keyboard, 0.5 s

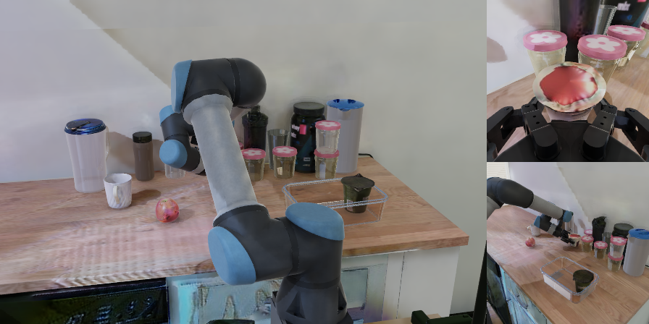R -67 662 1686, 49 48 73, 83 -1 -55, 70. Camera 710, 0 35 94, 100 0 0

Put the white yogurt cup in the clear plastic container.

> r10 x40
